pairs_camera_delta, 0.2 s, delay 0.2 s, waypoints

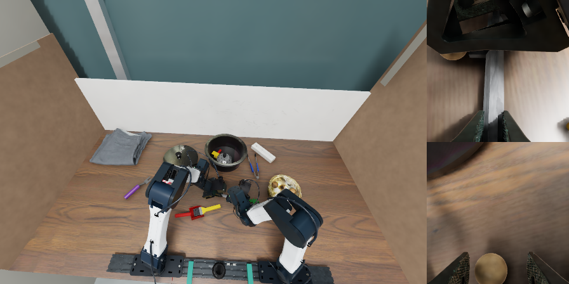R 116 259 920, -4 -19 98, 92 38 11, 40. L 38 278 917, 71 56 42, -19 73 -65, 14. Camera 882, 2 -67 -74

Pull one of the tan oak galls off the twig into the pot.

R: position x=-7 y=+5 z=+6 rotation rx=-1.4 ry=-1.7 rz=-1.5 grip=+1 | L: position x=-4 y=+10 z=+5 rotation rx=-0.5 ry=-1.4 rz=+1.2 grip=-14
